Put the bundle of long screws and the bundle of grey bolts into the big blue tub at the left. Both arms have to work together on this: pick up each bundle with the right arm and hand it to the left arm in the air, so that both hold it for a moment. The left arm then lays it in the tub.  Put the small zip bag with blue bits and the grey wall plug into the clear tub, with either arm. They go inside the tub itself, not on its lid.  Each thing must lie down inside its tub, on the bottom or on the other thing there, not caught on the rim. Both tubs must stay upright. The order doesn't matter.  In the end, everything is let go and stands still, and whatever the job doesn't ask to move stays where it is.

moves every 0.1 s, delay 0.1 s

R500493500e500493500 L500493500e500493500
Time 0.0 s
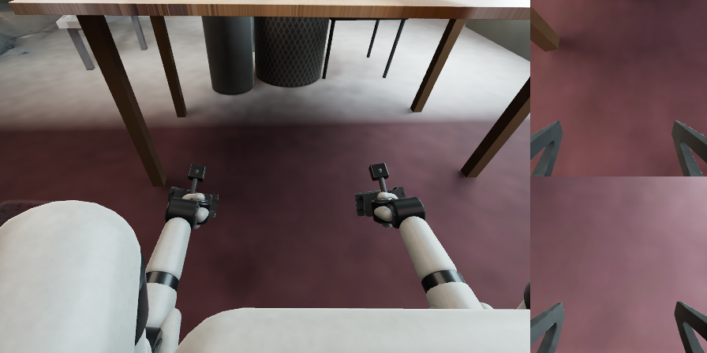C545 R585659384511568572598480504089e576602268 L446660384488568572598521497089e456603268

R499486501e500486501 L501488499e500486500
R499480501e500480501 L501483499e500481500
R499478501e500478500 L501480500e500479500
R499477501e500478500 L501479500e500478500
R499477501e500477500 L501479500e500478500
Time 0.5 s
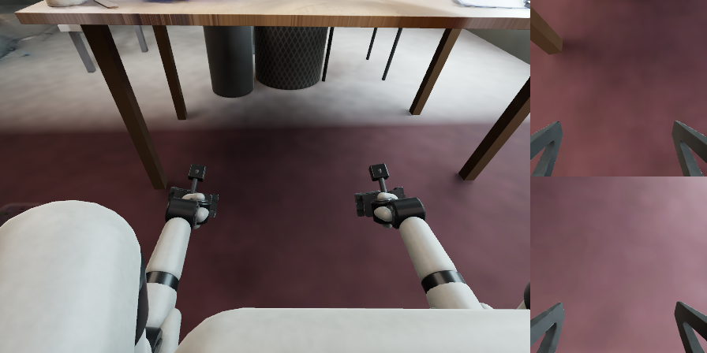C546 R585660381511569572598480504089e576603265 L446660380487568572598521497089e456604264

R499477501e500477500 L501479500e500478500
R499477500e500477500 L501479500e500478500
R499477500e500477500 L501479500e500478500
R499477501e500477501 L501479500e500478500
R499478501e500477501 L501479500e500478500
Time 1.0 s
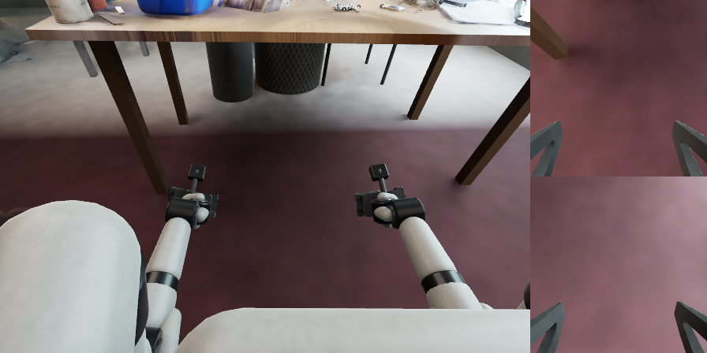C545 R583660381511569572598480504089e573603265 L444660380488568572598521497089e453604265

R499477501e500478501 L501479500e500478500
R499477501e500478501 L501478500e500478500
R499477501e500478501 L501478500e500478500
R499477501e500477501 L501479500e500478500
R499477501e500477501 L501479499e500478500
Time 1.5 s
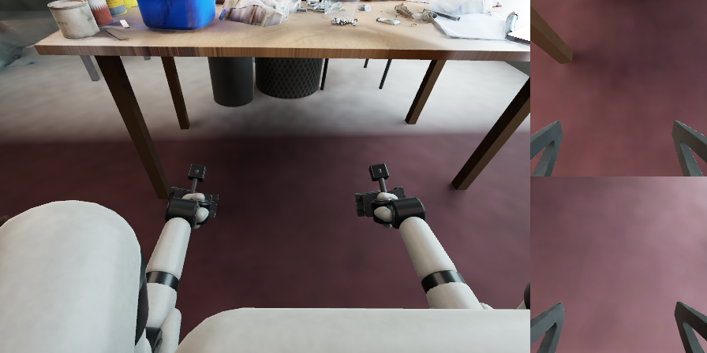C545 R584657382511569572598480504089e576601267 L446657382487568572598521497089e456601266

R499477501e500477501 L501479500e500478500
R499477501e500478500 L501480500e500478500
R499477501e500478500 L501480500e500478500
R499478500e500478500 L501478500e500478500
R500478500e500477500 L501478500e500478500
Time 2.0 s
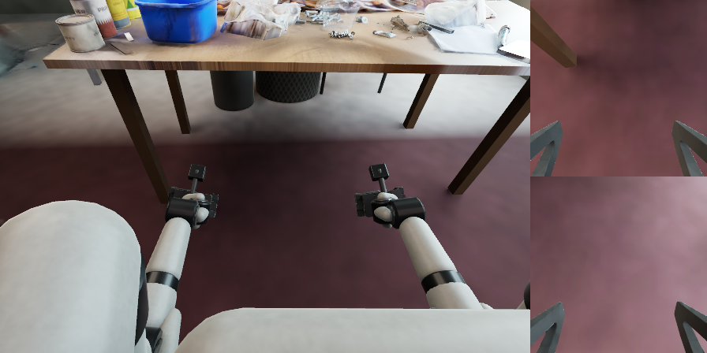C545 R586661381511569572598480504089e576605265 L447662381488568572598521496089e456606265

R500477500e500477500 L501478500e500478500
R499477501e500477501 L501479500e500478500
R499478501e500477501 L501479500e500478500
R499478501e500478501 L501478500e500478500
R500478500e500478500 L501478500e500478500
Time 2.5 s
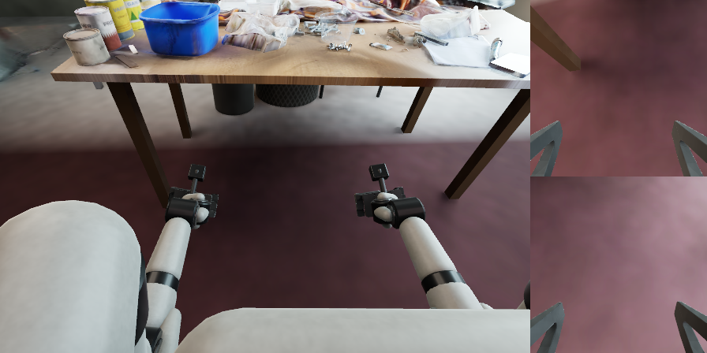C546 R583660380512569572598480503089e572604265 L444661381488568572598521496089e452605265

R500478500e500478500 L501479500e500478500
R499477500e500478500 L501479500e500478500
R499477501e500477500 L501478500e500478500
R500478501e500477501 L501478500e500478500
R500477501e500477500 L501479500e500478500
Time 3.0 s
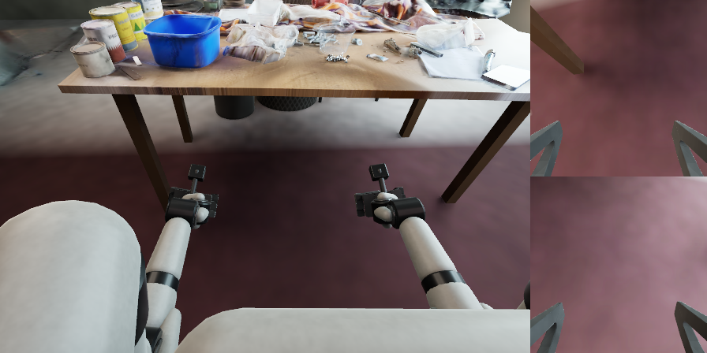C546 R585660383511569572598480504089e576604267 L446661382487568572598521497089e456605266

R499478500e500478500 L501479500e500478500
R500478500e500478500 L501479500e500478500
R500478500e500478500 L501478500e500478500
R499477501e500477500 L501478500e500478500
R500477501e500477501 L501478500e500478500
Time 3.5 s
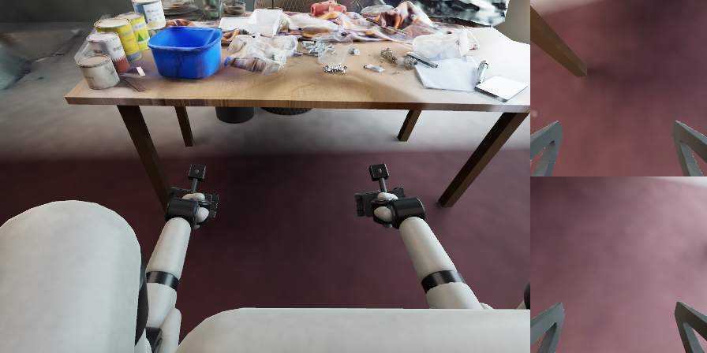C545 R587656382511569572598480503089e577600266 L448657382488568572598521496089e457601267

R500477501e500477500 L501479500e500478500
R499484500e500484500 L501485500e500484500
R500491500e500491500 L501491500e500491500
R499496500e500496500 L501497500e500496500
R499498501e500497501 Le500498500
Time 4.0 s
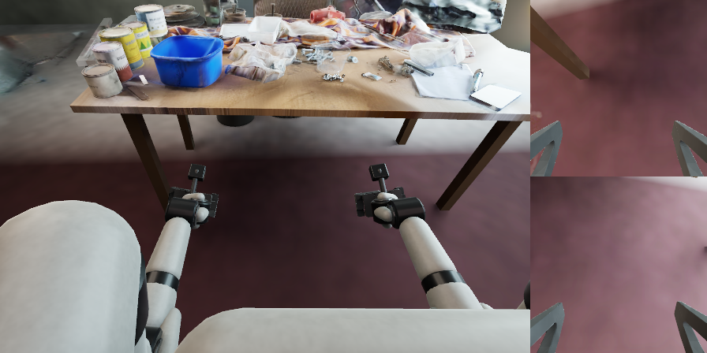C545 R585659382512569572598480503089e575603266 L446660383488568572598521496089e455604267

R499498501e500498501 Le500498500
Re500498500 Le500498500
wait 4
R496494488498500501500 L492495488499500499500
R491490477496500503500 L484490476497499498500
R488489471496501504500 L478489469496499498500
R489495467495501504500 L479495465495499498500
R489494468495501504500 L481495465495499498500
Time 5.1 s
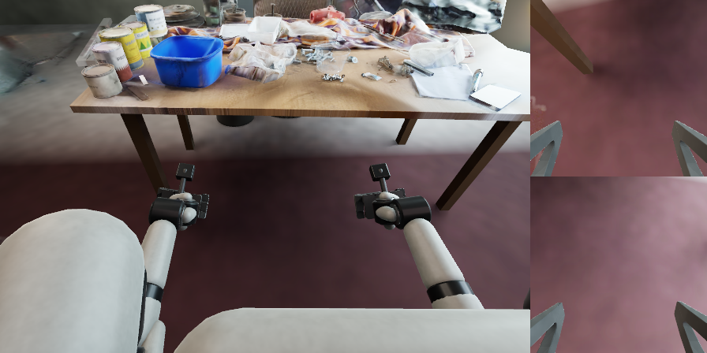C545 R581655375509572569599484504089e576605260 L440654376489570570598519497089e450604260

R495495480497501502500e493506485 L488497478497499499500
R494494481497501502500e491505486 L488496478497499499500
R492492476496501503500 L486493473497500497500
R487490472496501504500 L479491467496499498500
R492495482497501503500 L487497478496499499500
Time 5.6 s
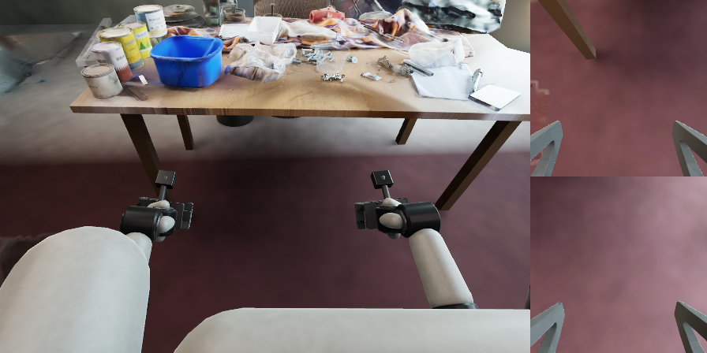C545 R577651363507577564599488504089e574608251 L432650363490574567599516498089e445605250

R492495481497501503500 L491497478497500498500
R491492475496501504500 L487493474497500497500
R488489471496501504500 L478491467496499499500
R493495481497501503500 L489497478496500499500
R493495481497501503500 L491497478496500498500
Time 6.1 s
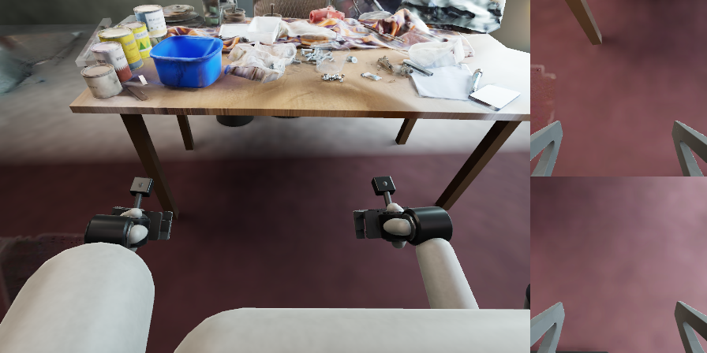C545 R572647352502581559600494504089e572609245 L423646352490577563599514499089e441603241

R491492476496502503500 L487493473496499497500
R487489471496502504500 L479490467496498498500
R491494481497501503500 L490497478497500498500
R497498493 L491497478497500498500
L487493474496500498500
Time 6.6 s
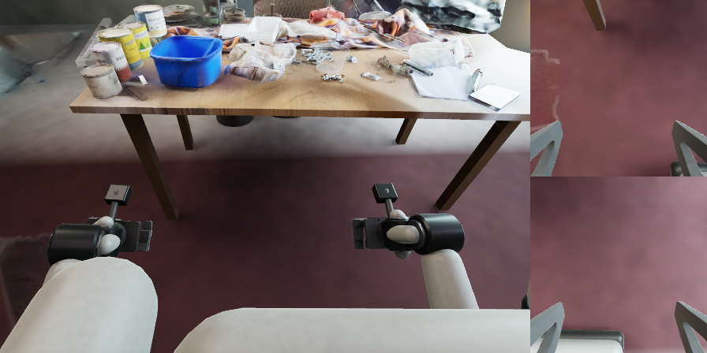C545 R567644342499584554600499503089e569610239 L417642341492580559599510499089e439601233

L479489468496499499500
L490496479497500498500
L492497478497499498500
L488494473496499497500
L479490467495499498500e491485479
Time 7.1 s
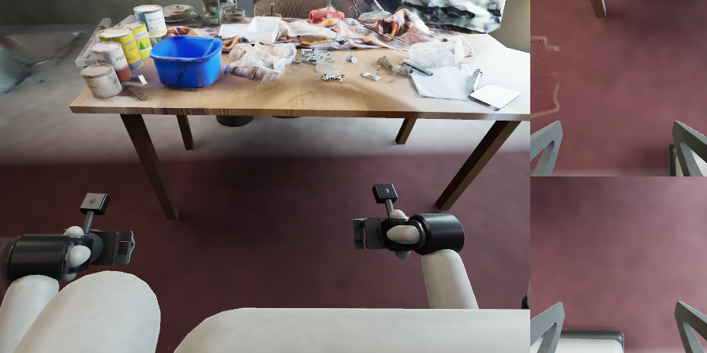C545 R568644342500584554600499503089e569610239 L409638330494583556600507500089e437598226

L490496479496500498500e492488485
L491497478496500498500
L487495472496499497500
L480492468496498499500
L491497478497500498500
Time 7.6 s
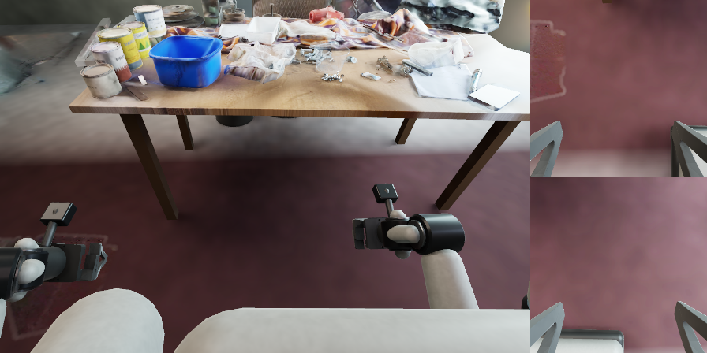C545 R568644342500584554600499503089e569610239 L401633318495586552600505501089e434593219

L492498481497500498500
L492497483497499498500
L490496483497499499500
L494499486
L494499487
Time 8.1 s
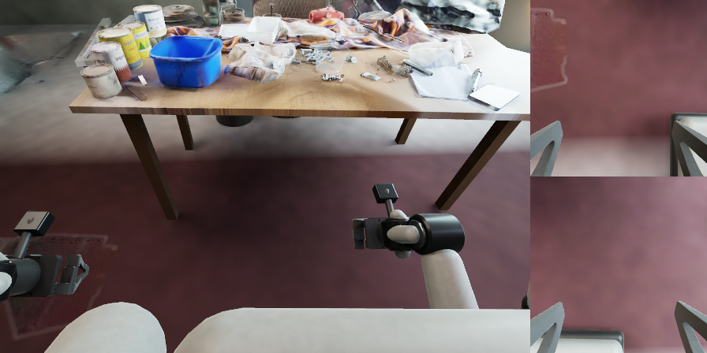C545 R568644342500584554600499503089e569610239 L396630310497587548600503501089e433590214

L495499490499499499500
L495499491
L496499492498500498500
L496499492
L496498492
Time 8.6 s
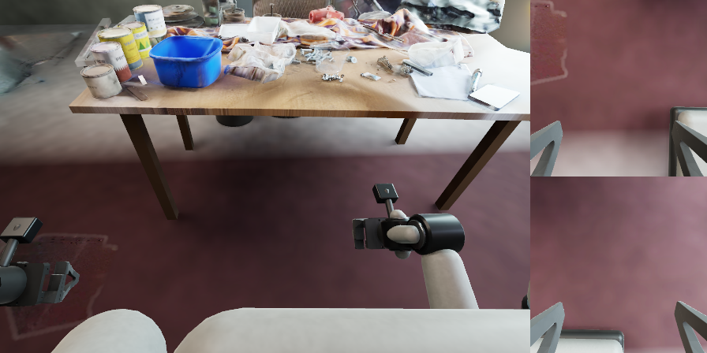C545 R568644342500584554600499503089e569610239 L394630306498588547600502502089e433588212

L498500493
L499501496
hold
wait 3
R500492500e500492499 L500493499e501492500
R500485500e500485499 L500486499e500486500
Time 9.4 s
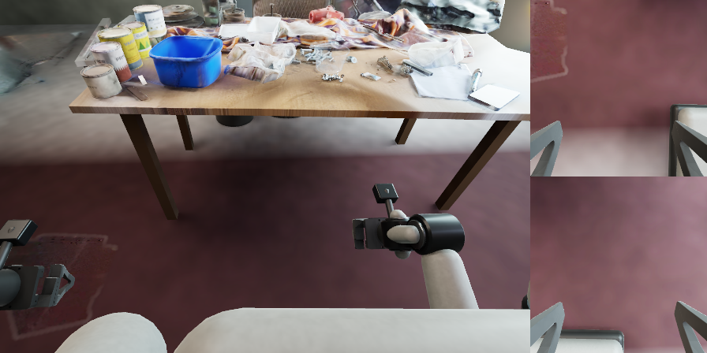C545 R568644342500584554600499503089e569610239 L393629305498589546600501502089e432587211

R500479500e500480499 L499480499e500480500
R500478500e500478499 L499478500e500479500
R500477500e500478499 L499478499e500479500
R500477500e500478499 L499478499e500478500
R500477500e500478499 L499478499e500478500
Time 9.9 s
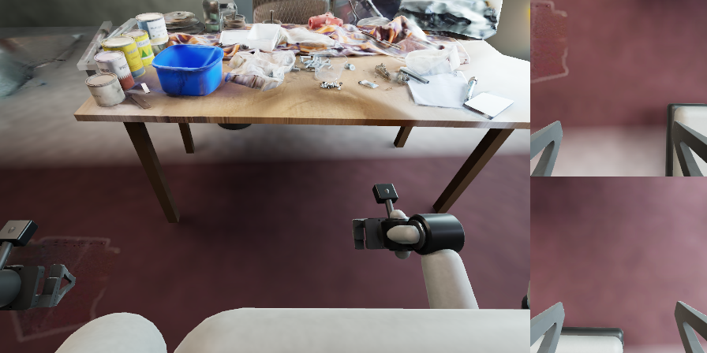C546 R567649338499584554600499504089e569615236 L393634299498589546600501503089e433592205

R500477500e500478499 L499478499e500478500
R500477501e500478500 L498478499e500479500
R501478500e500478500 L499478499e500479500
R500477500e500478499 L499478500e500478500
R500477500e500478499 L499478500e500478500
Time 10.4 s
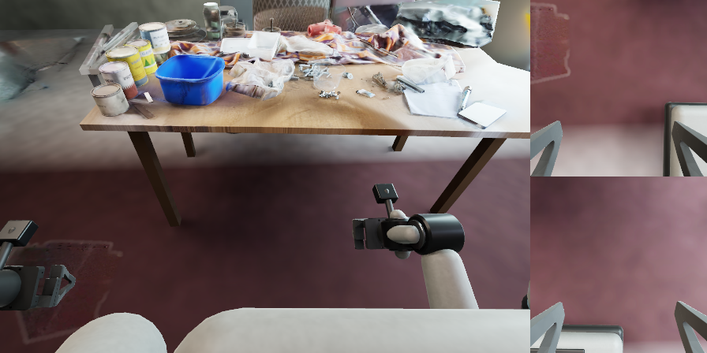C545 R567644341499584554600499503089e568610239 L393630303499589546600501502089e432587210

R500477500e501478499 L498477500e500478500
R500478500e500478499 L499478500e500478500
R501477500e500478499 L499478500e500478500
R501477501e500478500 L499478500e500478500
R501477501e500478500 L499477500e500478500
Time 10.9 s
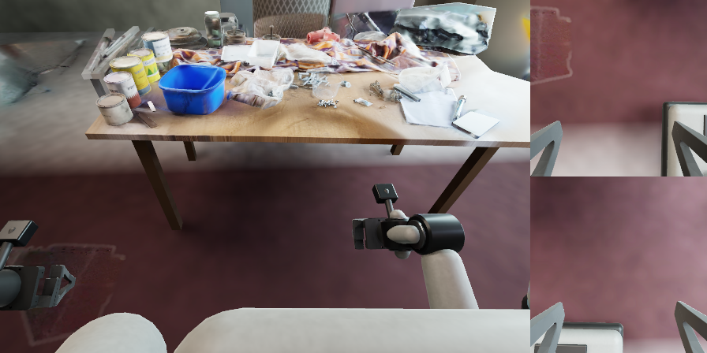C546 R568643337499584554600499503089e570609234 L395629299499589546600500502089e434586205

R501477500e500478499 L499477500e500478500
R501477500e500478499 L499478500e500479500
R501477500e500478499 L499478500e500479500
R501478500e501478499 L499478500e500478500
R501478500e501478499 L499477500e500478500
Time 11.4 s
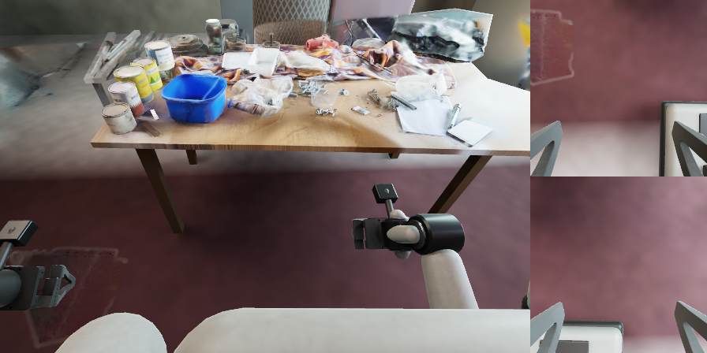C546 R566644343498584554600499505089e569610241 L393629302498589546600500504089e434587209

R501477501e500478499 L499477500e500478500
R501477500e500478499 L499478500e500478500
R501477500e500478499 L499478500e500479500
R501477500e501478499 L499478500e500479500
R501478500e501478499 L498477499e500479500
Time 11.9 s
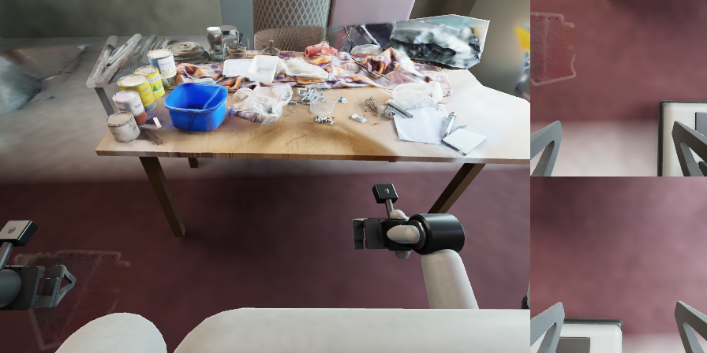C546 R568645342499584554600499504089e571611240 L395630303498589546600500503089e435588210

R501478500e500478499 L498477500e500478500
R500478500e500478499 L499478500e500478500
R501477501e501478499 L499478500e500478500
R500477500e501478499 L499478500e500478500
R501477500e500478499 L499477500e500478500
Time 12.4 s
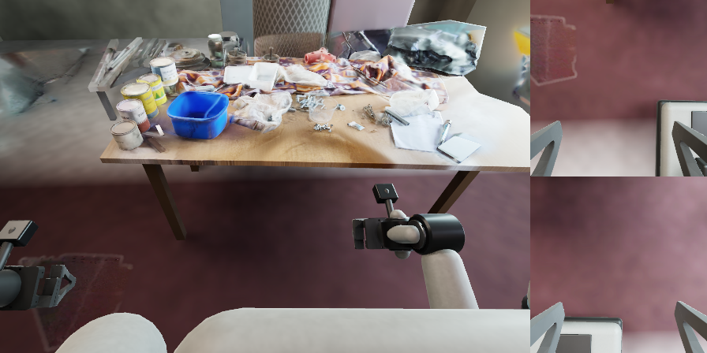C545 R569644340499584554600499502089e570610237 L395629303499589546600500502089e434587209

R500477500e500478499 L498477500e500478500
R500478500e501478499 L499478500e500478500
R500478500e500478499 L498478500e500478500
R501477500e500478499 L499478500e500478500
R500477500e501478499 L498477500e500478500
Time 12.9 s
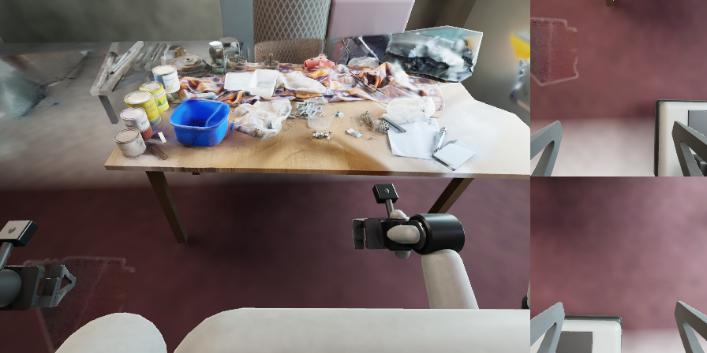C546 R569644341500584554600499502089e570610239 L395630306499589546600500501089e433587212

R500477501e501478500 L498477500e500479500
R501477501e501478500 L499478500e500479500
R501477500e500478499 L499478500e500478500
R500478500e500478499 L499477500e500478500
R501485500e500485499 L499484500e500485500
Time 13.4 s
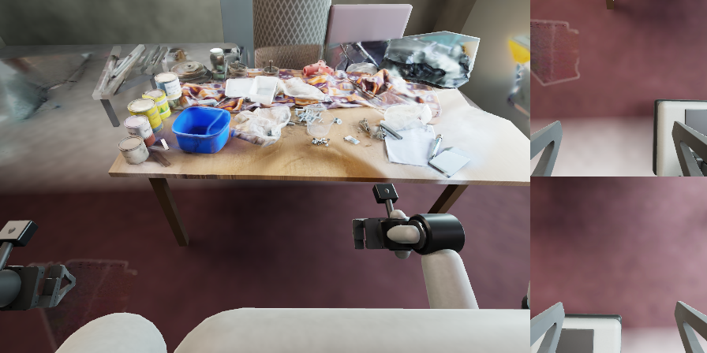C546 R568644341499584554600499503089e570610239 L395629303499589546600500502089e434587210

R500491500e500492499 L499492500e500492500
R500496500e500497499 L499497500e500498500
Re501498499 L499498500e500499500
Re501499499 L499498500e500499500
hold
L499499500
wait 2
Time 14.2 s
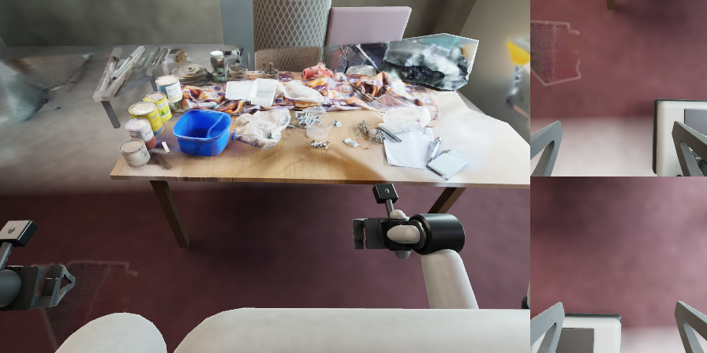C546 R566644347499584554600499503089e567610245 L392629309499589546600500502089e431587216

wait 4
B505499499
B510499499
B515498498
B518498498
B519497498
B519497498
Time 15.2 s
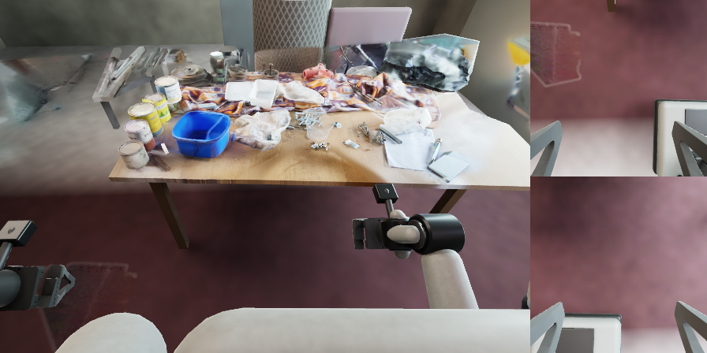C545 R567642339499584554600499503089e568608236 L393627301498589546600501503089e432585207

B519497497
B520497497
B520497497
B520497497
B520497498
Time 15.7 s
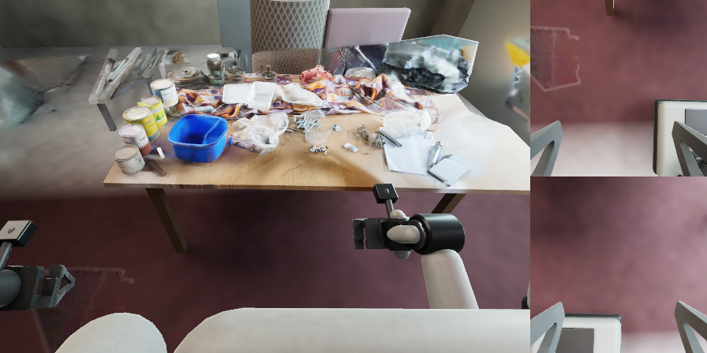C545 R568644341499584554600499503089e569610239 L393629304498589546600501502089e433587211

B519497498
B519497497
B519496497
B519496497
B519497497
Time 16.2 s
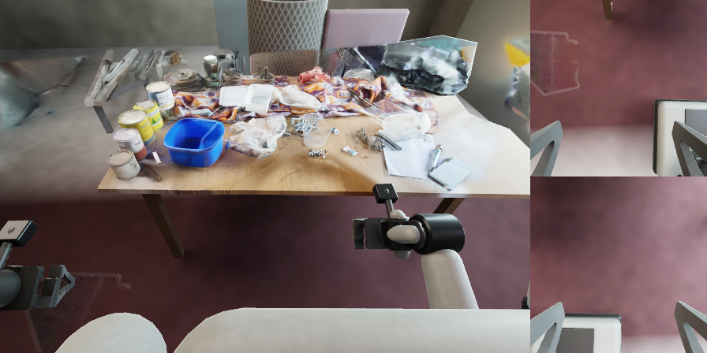C545 R573643342499584554600499503089e574609240 L399628304498589546600501502089e438586211

B520497498
B520497498
B520497497
B520497497
B519497497
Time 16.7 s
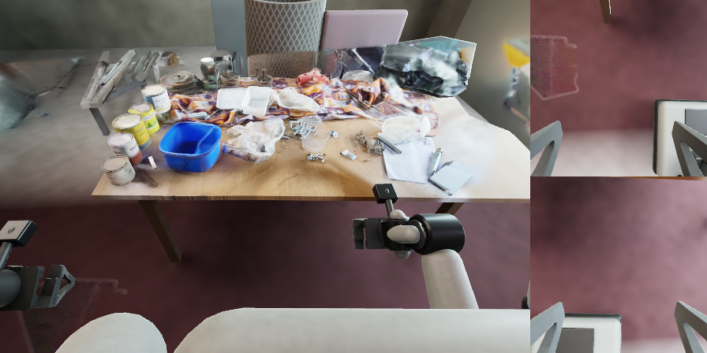C545 R565644344499584554600499503089e567610241 L391630306498589546600501502089e431587213

B519497497
B519497498
B519497498
B519497497
B520497497
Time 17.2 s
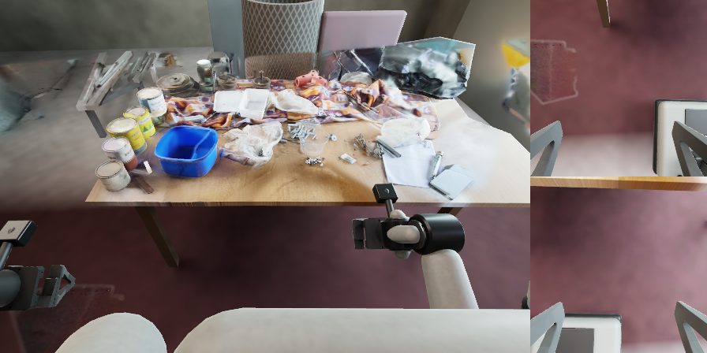C545 R568645342500584554600499502089e569611240 L394630305498589546600501502089e433588212

B520497497
B520497497
B520497497
B519497497
B519496498
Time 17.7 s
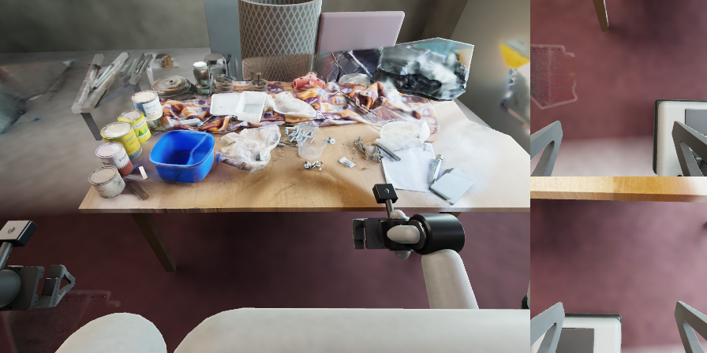C546 R569645341499584554600499503089e570611238 L395631303498589546600501502089e434588210

B519496498
B519497497
B520497497
B520497497
B520497497
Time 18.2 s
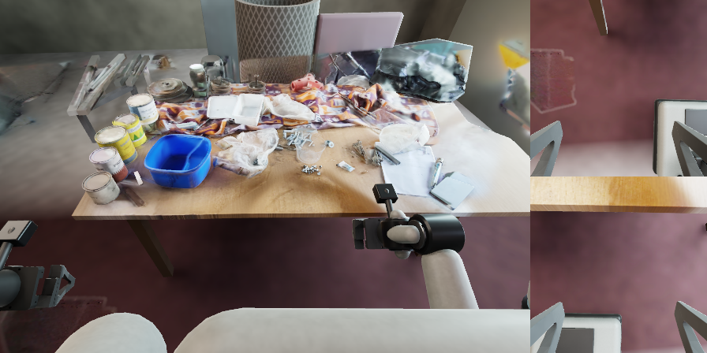C546 R566645341499584554600499503089e568611239 L392630303498589546600501503089e432588210

B519497497
B519497498
B519497498
B519497497
B520497497
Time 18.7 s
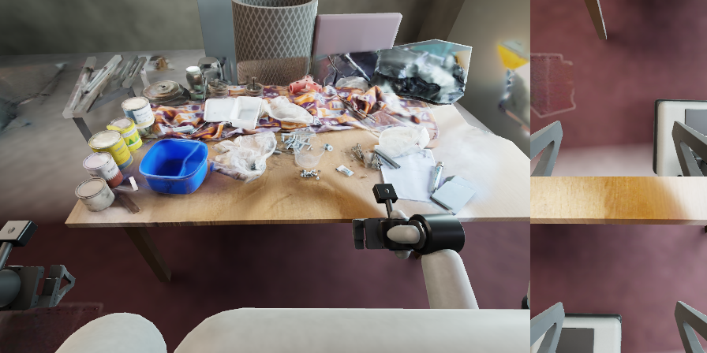C545 R566643342499584554600499502089e567609240 L392628305498589546600501502089e431585211

B520497497
B520497497
B520497497
B519497498
B519497498
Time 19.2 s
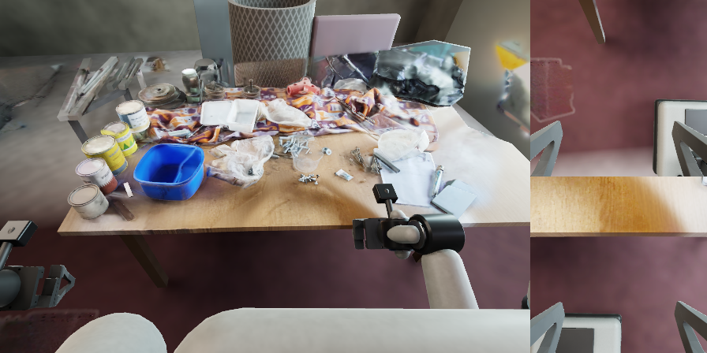C546 R567643342499584554600499503089e568609240 L393628305498589546600501502089e432586212

B519497497
B519497497
B520497497
B520497497
B520497498
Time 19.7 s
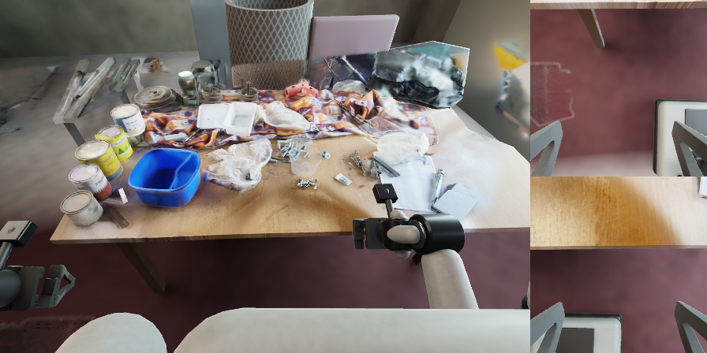C546 R568651342499584554600499504089e571617240 L395636302498589546600501504089e435594209

B520497498
B519497497
B519497497
B519497497
B519497497
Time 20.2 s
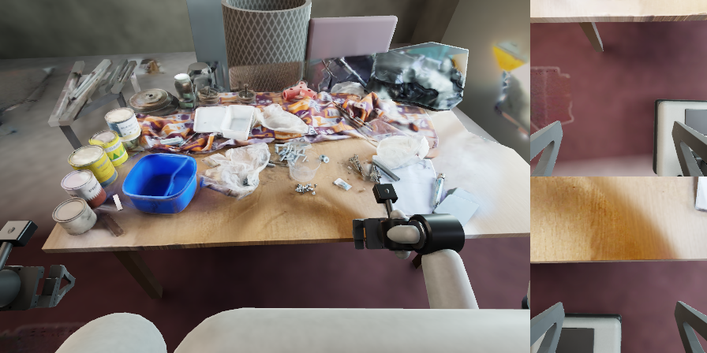C545 R564643344499584554600499504089e567609242 L391629305498589546600501503089e431586212

B520497497
B520497498
B520497498
B520497497
B519497497
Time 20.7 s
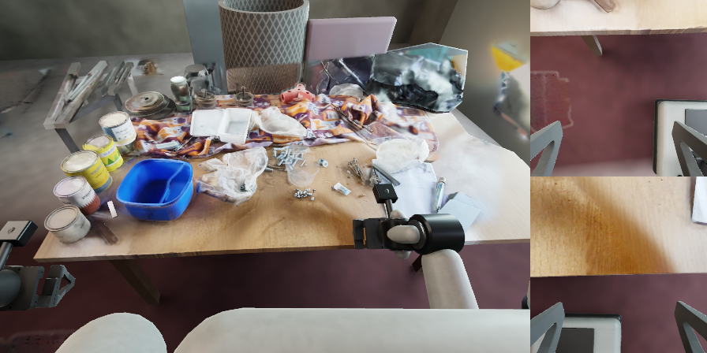C546 R567644343498584554600499505089e570611241 L393630302497589546600501505089e434587209

B519496497
B519496498
B519497498
B520497497
B520497497
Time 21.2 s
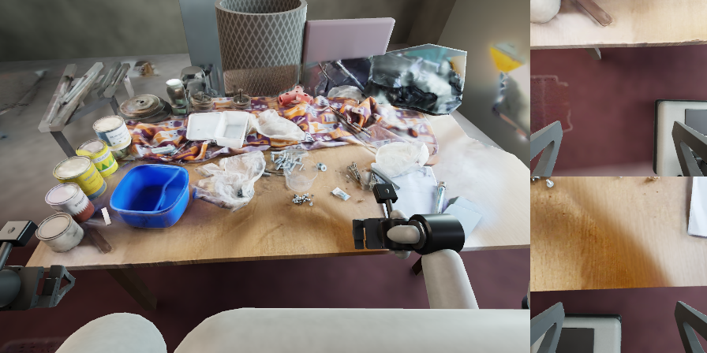C546 R568645344500584554600499502089e569611242 L394630308498589546600501502089e433588214

B520497497
B520497497
B519497498
B519497498
B519497497
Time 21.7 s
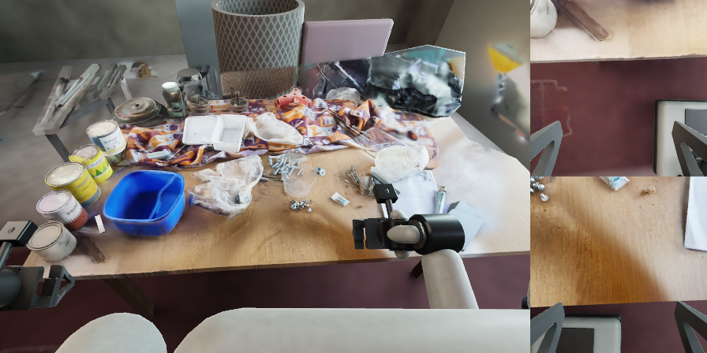C545 R567644342499584554600499503089e569610239 L393629304498589546600501503089e432587210

B519497497
B520497497
B520497497
B520497497
B520497497
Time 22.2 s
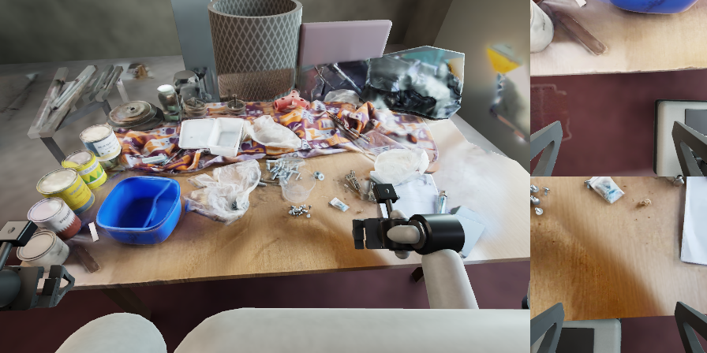C545 R570648344500584554600499502089e571615241 L396634307499589546600501502089e434591213

B519497498
B519497498
B519497497
B519497497
B520497497
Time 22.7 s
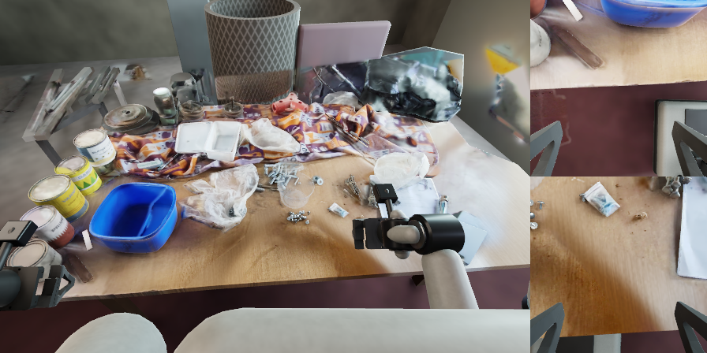C545 R569646340499584554600499503089e571612237 L396631301498589546600501503089e435589208

B520497497
B520497497
B520497497
B519497498
B519497498
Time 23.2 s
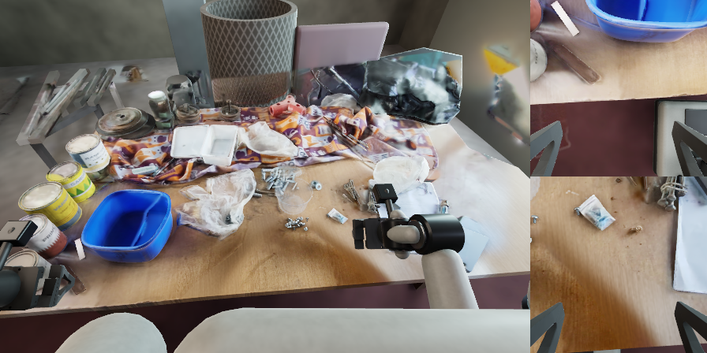C545 R569644343499584554600499503089e570610241 L394629305498589546600501502089e434587212

B519497497
B519497497
B520497497
B520497497
B520497498
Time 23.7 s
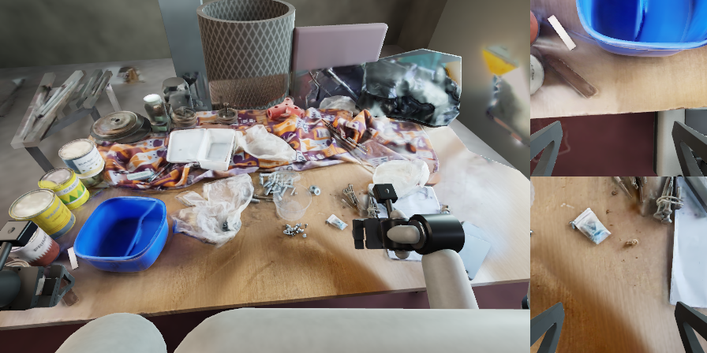C545 R564643342499584554600499504089e567609239 L391628302498589546600501503089e431586209

B520497498
B519497497
B519497497
B519497497
B520497497
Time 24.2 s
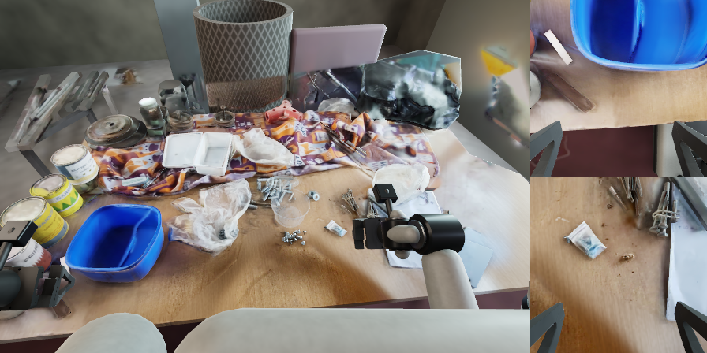C545 R568645344499584554600499504089e570611242 L394631305498589546600501503089e434588212

B520497497
B520497498
B520497498
B519497497
B519497497
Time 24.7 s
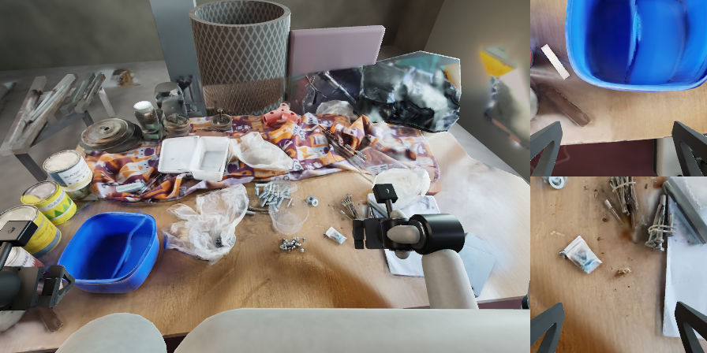C546 R567645341499584554600499503089e569611239 L394630303498589546600501503089e433587210

B519497497
B519497497
B520497497
B520497498
B520497498
